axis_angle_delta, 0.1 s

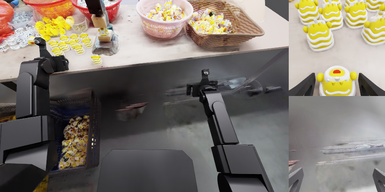R 602 -271 -82, 83 -8 -56, 1 -99 16, 99. L 651 442 23, 80 13 -58, 16 -99 0, 59. Base. Camera 218 26 442, 50 0 -86, 1 -100 1

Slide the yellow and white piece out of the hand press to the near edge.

left position: -0.1 0.0 0.0; rotation: -0.23 0.97 -0.10 0.4; gripper: 7.8
base: 0.0 0.0 0.0
